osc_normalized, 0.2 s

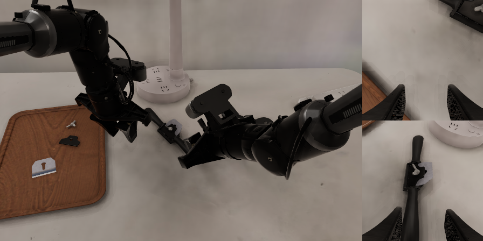R 441 -60 52, 69 44 -57, 59 -80 9, 41. L 464 94 48, 13 -15 -98, -48 -88 7, 39. Camera -5 -20 468, 77 -1 -64, -1 -100 0

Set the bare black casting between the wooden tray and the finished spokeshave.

[0.045, -0.138, 0.002, -0.219, 0.055, -0.002, 0.15, -0.053, 0.145, 0.004, 0.017, 0.047, 0.204, 0.20]
